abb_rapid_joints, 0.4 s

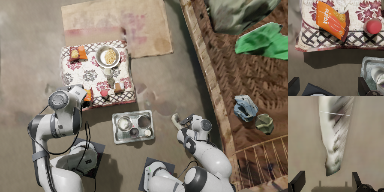R joints -2 9 -17 -155 -19 158 -51, 351 -423 129, -13 -14 -98, 75 -66 -1, 76. L joints 31 -50 -15 -157 -12 107 -5, 287 345 401, -1 0 -100, 48 -88 0, 88. Camera 289 115 1386, 17 -10 -98, 28 -95 15
T_ROB_R: MoveAbsJ [-2.4,9.2,-17.3,-154.5,-19.0,157.6,-51.3], vmax, fine, tool0;
T_ROB_R: g_MoveTo 75.6;
T_ROB_L: MoveAbsJ [30.7,-49.8,-15.0,-157.0,-11.7,107.3,-4.8], vmax, fine, tool0;
T_ROB_L: g_MoveTo 88.4;

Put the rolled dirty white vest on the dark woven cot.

T_ROB_R: MoveAbsJ [-2.9,12.3,-17.5,-154.2,-18.0,161.1,-51.5], vmax, fine, tool0;
T_ROB_R: g_MoveTo 76.3;
